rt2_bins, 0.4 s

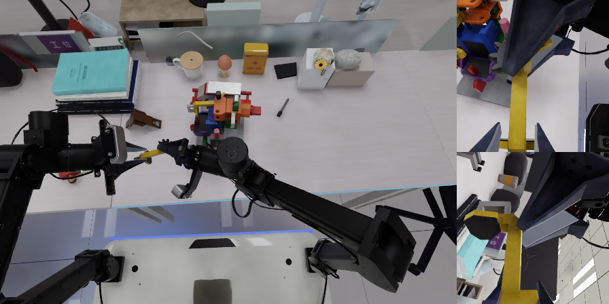R 267 109 271, 32 94 -8, -19 14 97, 24. L 253 163 267, 24 -81 -54, -97 -18 -16, 26. Camera 32 -29 793, 39 -3 -92, -4 -100 1

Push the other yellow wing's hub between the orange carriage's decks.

0 128 128 128 128 128 128 255 130 120 123 128 128 128 180
